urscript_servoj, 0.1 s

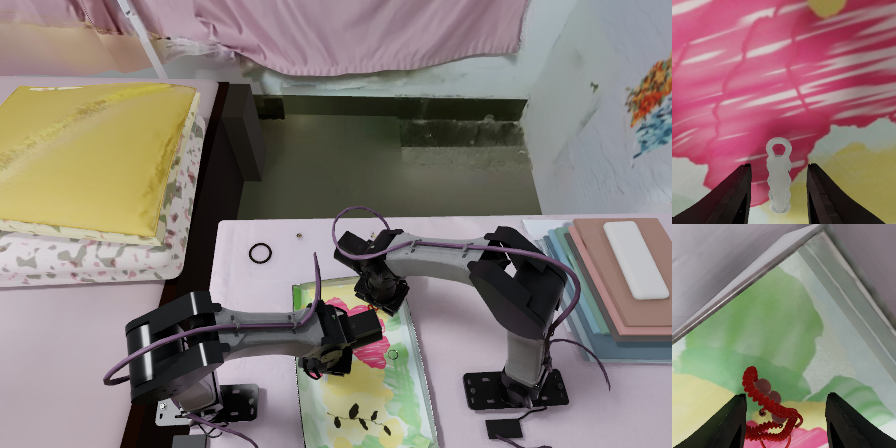R joints 52 111 68 -51 0 87, 196 -57 20, -5 -4 -100, -57 -82 6, 41. L joints -74 95 49 -44 0 -64, 71 69 23, -1 2 -100, -17 -99 -1, 29. Camera -107 43 912, 50 -1 -86, -4 -100 -2
servoj([0.9058, 1.9361, 1.1880, -0.8850, -0.0076, 1.5163]) # right
rq_move(139) # right
servoj([-1.2846, 1.6580, 0.8476, -0.7755, 0.0057, -1.1140]) # left
rq_move(173) # left

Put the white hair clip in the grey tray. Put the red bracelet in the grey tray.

servoj([0.9039, 1.9070, 1.2252, -0.9143, -0.0044, 1.5106]) # right
rq_move(135) # right
servoj([-1.2771, 1.6035, 0.9014, -0.8813, -0.0018, -1.1015]) # left
rq_move(170) # left
